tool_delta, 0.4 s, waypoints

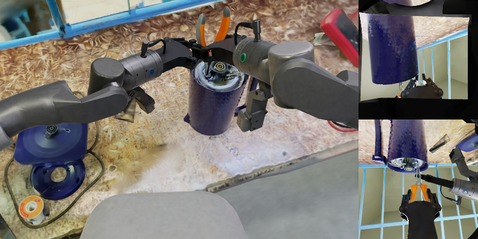R 77 502 481, -34 57 75, -91 0 -41, 56. L 52 571 538, 65 34 68, -72 0 69, 14. Camera 803, 2 85 52, 100 -3 0

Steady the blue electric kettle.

R500500500500500500493 L504495504500501500499
